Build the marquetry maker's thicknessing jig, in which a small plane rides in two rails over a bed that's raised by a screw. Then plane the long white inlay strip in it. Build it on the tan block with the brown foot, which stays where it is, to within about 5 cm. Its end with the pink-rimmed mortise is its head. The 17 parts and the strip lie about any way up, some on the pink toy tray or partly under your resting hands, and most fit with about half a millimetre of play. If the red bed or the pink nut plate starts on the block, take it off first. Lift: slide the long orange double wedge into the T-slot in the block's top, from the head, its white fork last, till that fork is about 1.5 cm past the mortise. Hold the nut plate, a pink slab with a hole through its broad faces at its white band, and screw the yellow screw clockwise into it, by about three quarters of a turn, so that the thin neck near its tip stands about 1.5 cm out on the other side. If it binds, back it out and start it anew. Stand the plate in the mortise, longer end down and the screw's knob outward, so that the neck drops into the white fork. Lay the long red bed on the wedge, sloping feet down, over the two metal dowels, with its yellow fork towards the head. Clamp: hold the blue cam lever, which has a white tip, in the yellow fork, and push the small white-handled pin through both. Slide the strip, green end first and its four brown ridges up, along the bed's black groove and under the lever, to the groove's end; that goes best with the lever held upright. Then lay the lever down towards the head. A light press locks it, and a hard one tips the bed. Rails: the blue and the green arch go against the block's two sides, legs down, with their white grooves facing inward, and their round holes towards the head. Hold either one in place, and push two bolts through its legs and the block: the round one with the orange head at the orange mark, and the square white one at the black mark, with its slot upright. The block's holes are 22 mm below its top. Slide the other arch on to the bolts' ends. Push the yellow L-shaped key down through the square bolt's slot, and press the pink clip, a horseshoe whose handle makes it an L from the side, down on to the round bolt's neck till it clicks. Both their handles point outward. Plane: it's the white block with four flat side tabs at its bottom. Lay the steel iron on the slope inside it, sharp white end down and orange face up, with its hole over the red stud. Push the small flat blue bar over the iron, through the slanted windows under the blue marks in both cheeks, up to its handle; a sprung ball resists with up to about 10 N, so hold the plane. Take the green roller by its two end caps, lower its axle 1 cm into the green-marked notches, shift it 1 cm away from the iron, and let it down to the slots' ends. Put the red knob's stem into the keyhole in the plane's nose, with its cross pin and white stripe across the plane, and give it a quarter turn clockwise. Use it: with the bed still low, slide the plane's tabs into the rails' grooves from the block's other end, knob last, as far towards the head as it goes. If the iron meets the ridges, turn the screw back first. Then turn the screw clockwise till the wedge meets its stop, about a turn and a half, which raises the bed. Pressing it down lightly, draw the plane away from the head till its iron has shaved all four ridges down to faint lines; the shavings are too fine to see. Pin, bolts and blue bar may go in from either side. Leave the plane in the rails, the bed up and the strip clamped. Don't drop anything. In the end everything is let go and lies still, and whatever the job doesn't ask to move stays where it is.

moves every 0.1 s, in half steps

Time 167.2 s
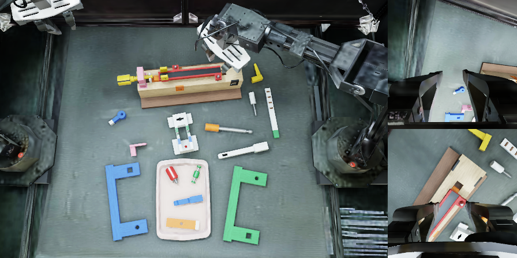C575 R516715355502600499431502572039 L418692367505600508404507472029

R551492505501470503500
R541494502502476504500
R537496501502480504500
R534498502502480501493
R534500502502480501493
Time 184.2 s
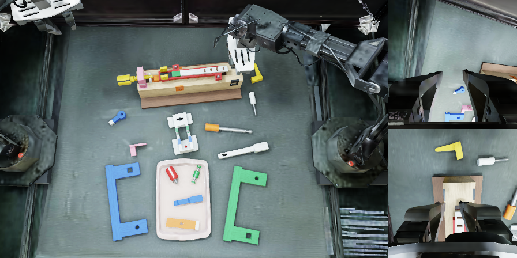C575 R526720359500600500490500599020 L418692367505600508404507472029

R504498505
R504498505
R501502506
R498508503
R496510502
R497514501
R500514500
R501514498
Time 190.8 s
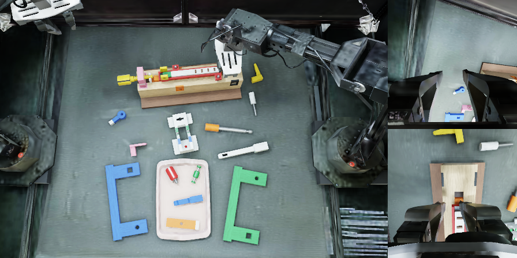C575 R518722358501600500490500599020 L418692367505600508404507472029

R496500502
R489500503
R491500504
R487500502
R484502499
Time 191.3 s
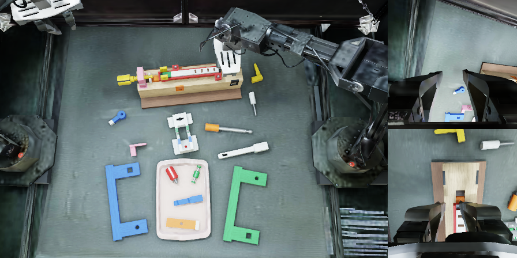C575 R517722358501600500490500599020 L418692367505600508404507472029

R485500498
R488502497
R489502495
R490504496
R490502496
R491504495
R491504495
R491504495
R491504495
R491504495
R491502495
R491504495
R491504495
R491502495
R491504495
R498502496
R502500497
hold
R501500494
R502502497
R496500495
R490500494
R488500493
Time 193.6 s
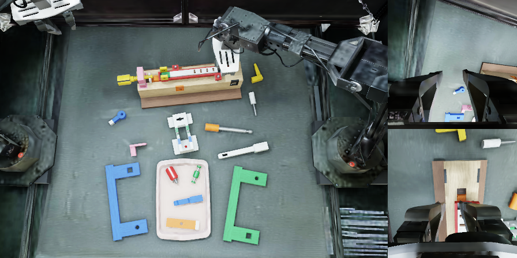C575 R516722358501600500490500599020 L418692367505600508404507472029

R488500493
R494500494
hold
hold
hold
R511484502500498500500 L516512489503510502500
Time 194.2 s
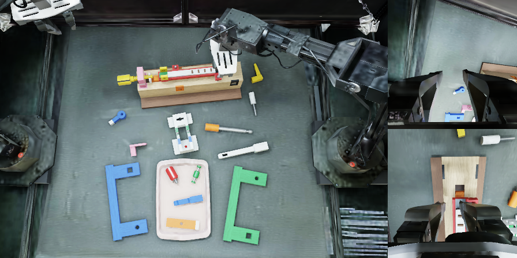C575 R515722358501600500489500599020 L418692367505599509404507473029

R521466504500496500500 L530526481507522504500
R531458500502482501512 L546540467511534505500
R537454497505468503512 L551544459513540506500
R542456493506462501507 L549548455514542504500
R543458491509460501500 L544548452514542504500
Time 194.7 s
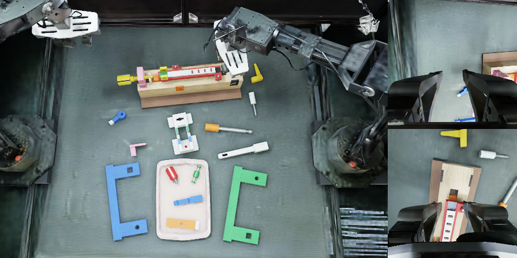C575 R520716355501600501469499595031 L427701360505599515400506497029

R544454490509460501500 L539550449514542504500
R544452485507458500500 L537550448514542504500
R544450482508458498500 L534552446512542503500
R545452481508458498500 L532554444512542503500
R542460481508462498500 L528556442512544500500
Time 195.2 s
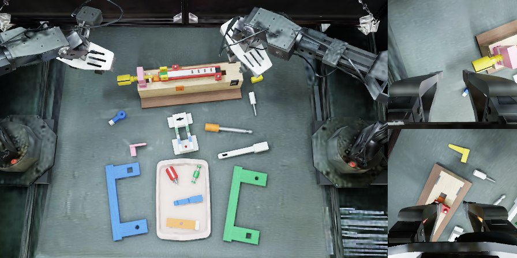C575 R528707351500600506440495580031 L435712348509597523404503528029

R538466484506468499500 L525556440512544500500
R531472488506474499500 L521556440512544500500
R527478491506476499500 L519558439510544499500
R526482492506478499500 L516558437508544498500
R527486491504478498500 L512558435507542500500
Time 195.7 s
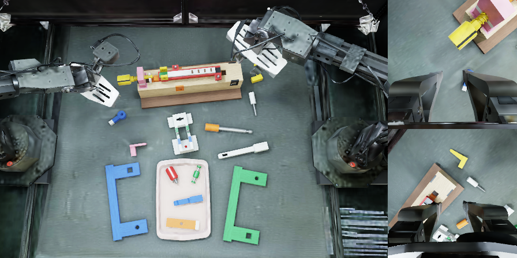C575 R533703348500600509425493566031 L439724336518595525418501557029

R519488495504486498500 L507538455504528500500
R519492495504484498500 L502540454504530500500
R522492495504480498500 L499550448504534500500
R517492496504484498500 L501540456503528499500
R519496495504484498500 L498536461502524501500
